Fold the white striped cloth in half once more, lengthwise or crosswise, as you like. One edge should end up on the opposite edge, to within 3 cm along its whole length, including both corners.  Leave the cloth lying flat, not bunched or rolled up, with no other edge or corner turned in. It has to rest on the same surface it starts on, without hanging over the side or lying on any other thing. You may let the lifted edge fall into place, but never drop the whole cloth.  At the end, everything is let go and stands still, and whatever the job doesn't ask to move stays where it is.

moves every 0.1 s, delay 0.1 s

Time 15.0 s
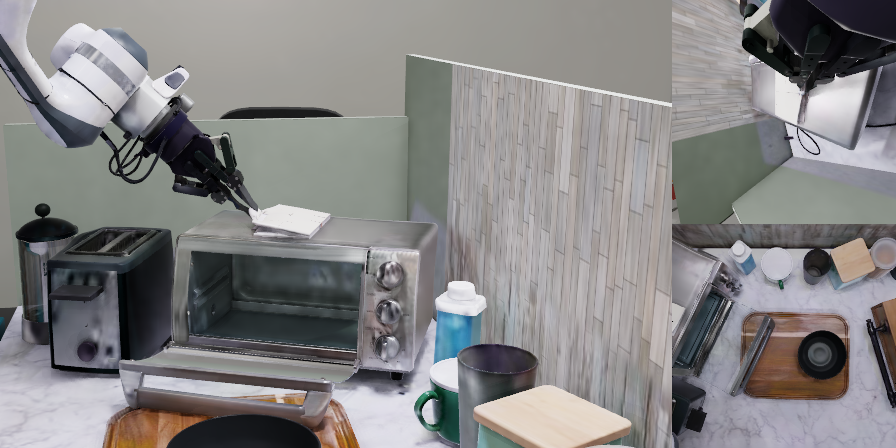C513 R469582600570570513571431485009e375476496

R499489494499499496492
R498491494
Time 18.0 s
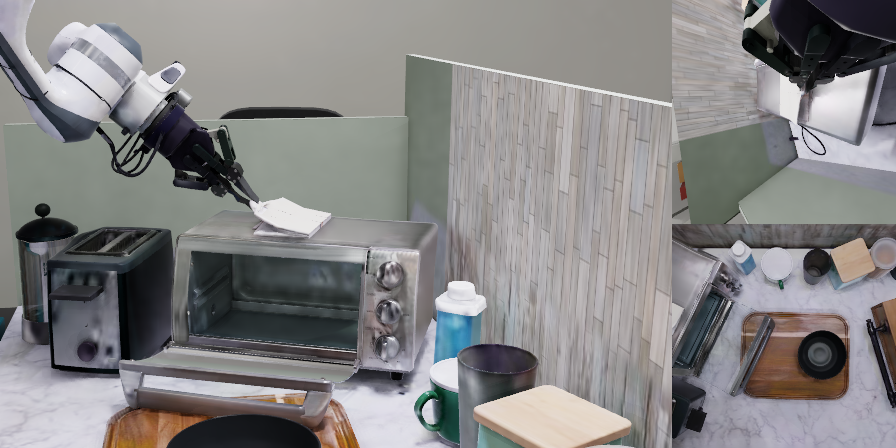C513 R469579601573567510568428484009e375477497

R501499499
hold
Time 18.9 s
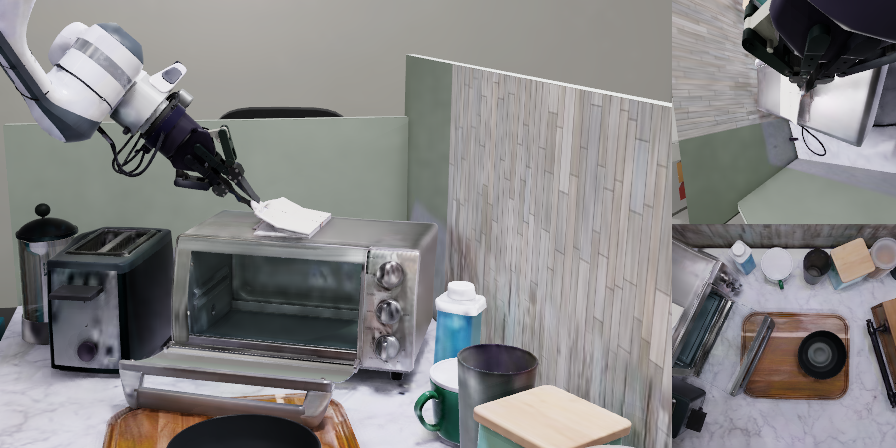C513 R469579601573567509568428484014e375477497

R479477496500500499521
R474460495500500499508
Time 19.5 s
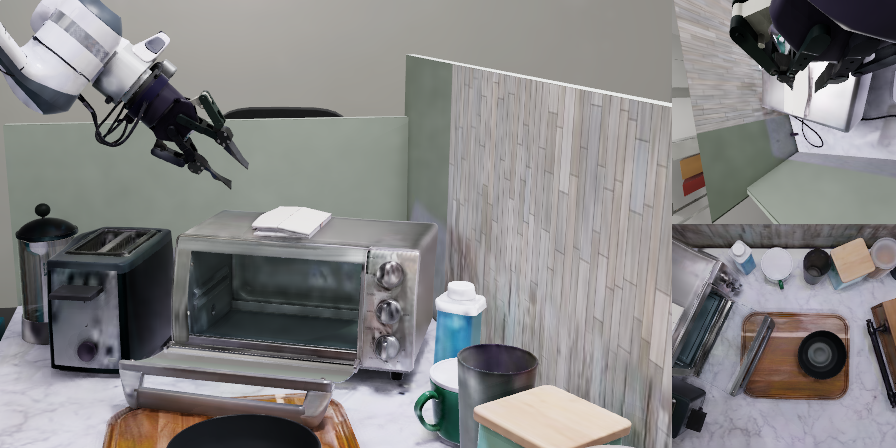C513 R462566603573568511569429484040e369474493

R496500487
R497504489
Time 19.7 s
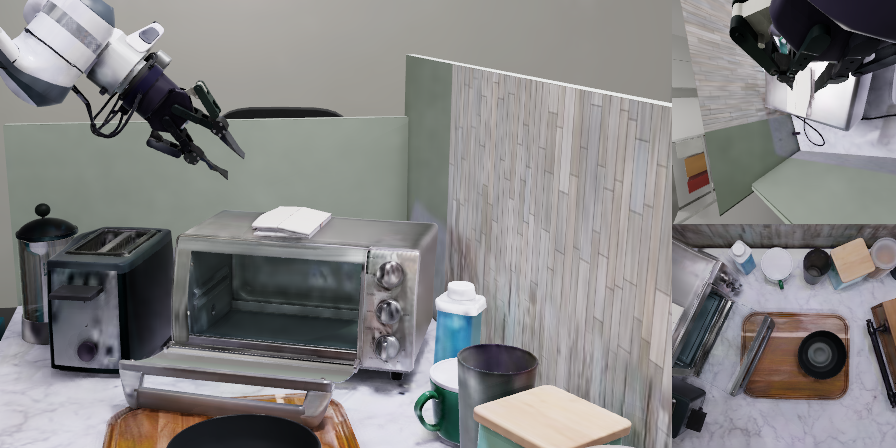C513 R461564602573567511568429484040e367473492

R498503490
R498500492
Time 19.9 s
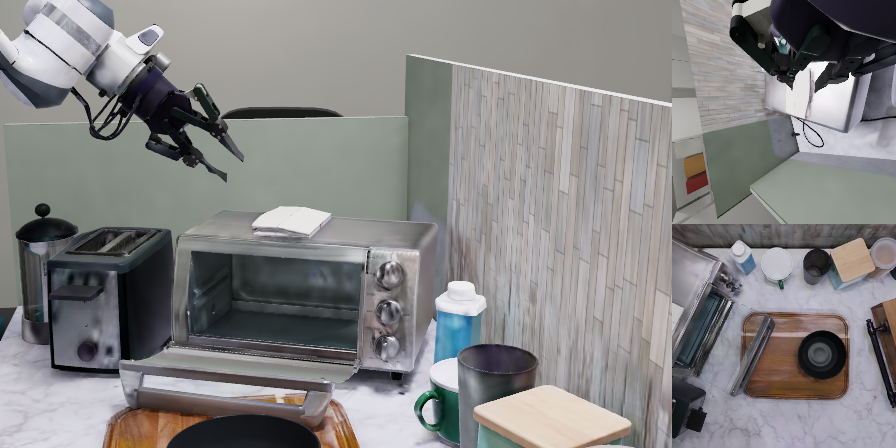C513 R461565601573568510568429484040e367473492

R499497494
R499495496
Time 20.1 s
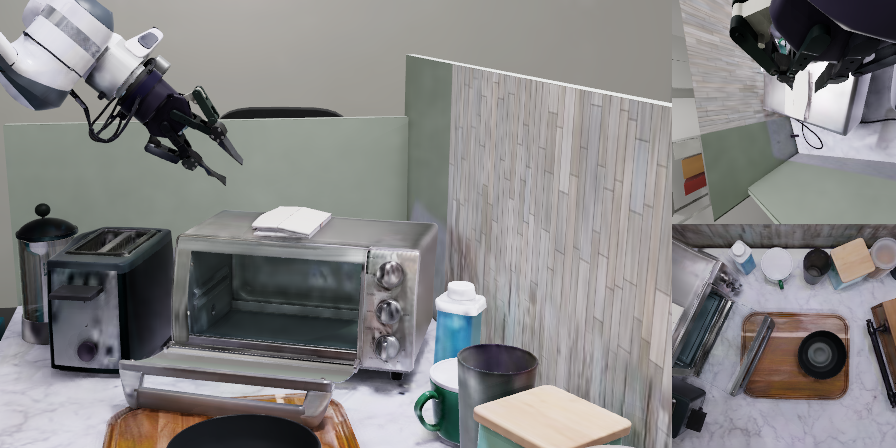C513 R460566600573568509568429485040e367473492

R500496497
R500497499
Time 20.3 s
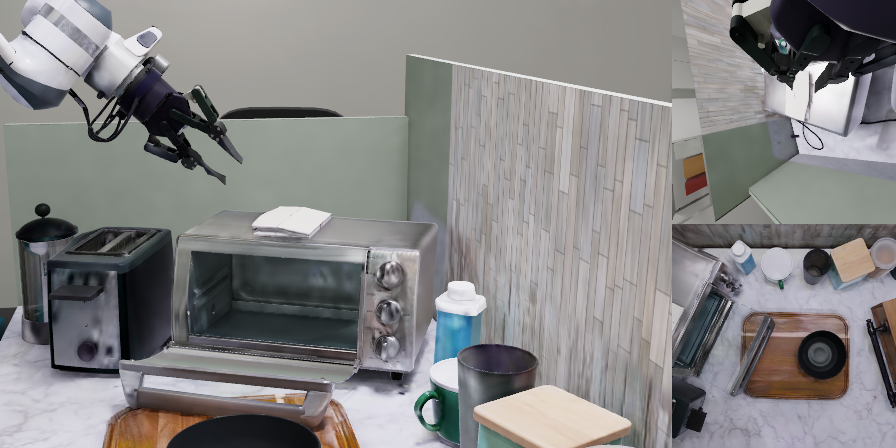C513 R460565600573567509568428485040e366473491

hold
hold
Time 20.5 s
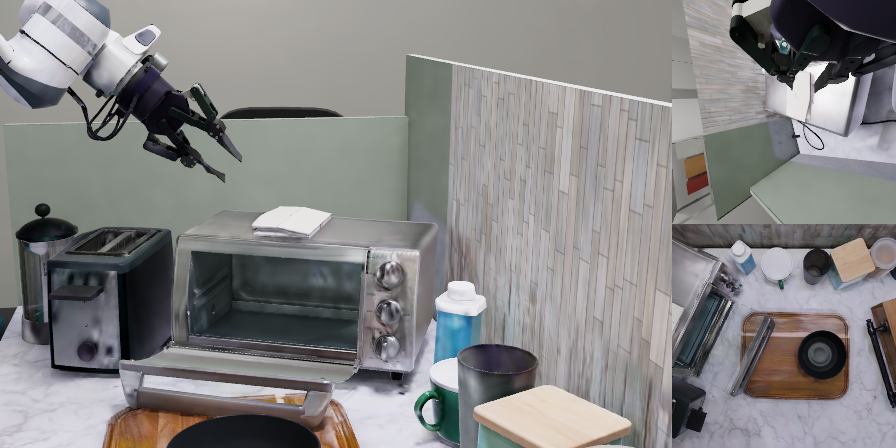C513 R460565599574567509568428485040e366473491

R500502502
R500502501
R500502502
R500501502
R501501502
R501501502
R501501502
R501501502
R501501502
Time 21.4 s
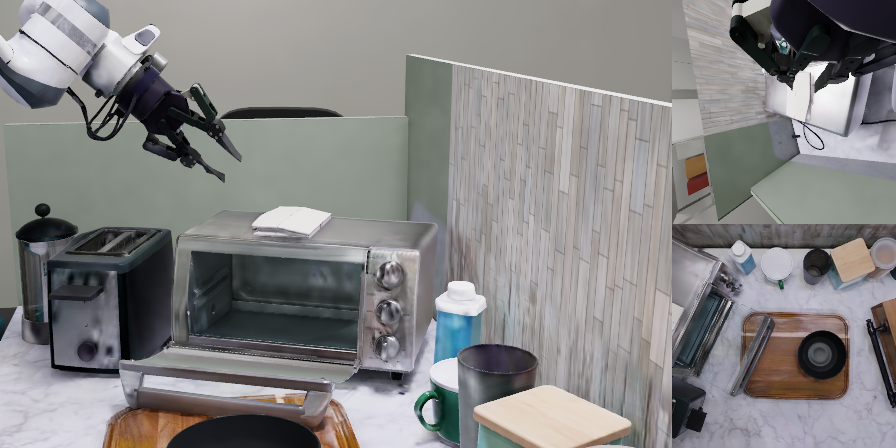C513 R460565599574567509568428484040e366473490

R501501502
R501501502
R501501502
R501501502
R501501502
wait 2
R501499502
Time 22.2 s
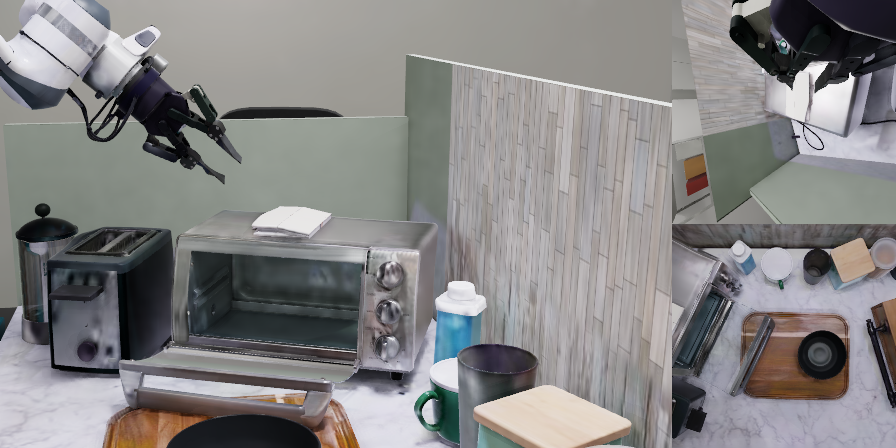C513 R460565599573567509568428484040e366473491

done
